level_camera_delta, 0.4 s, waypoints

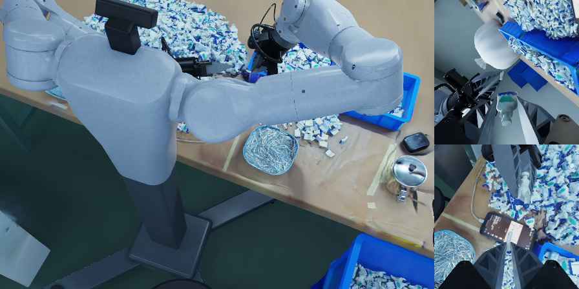R 98 1043 757, -42 91 0, -5 -2 100, 4. L 29 1037 774, 99 2 13, -10 74 67, 24. Camera 1225, 0 89 45, 100 0 0

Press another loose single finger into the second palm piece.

R488494504502500500496 L500500500500500500476
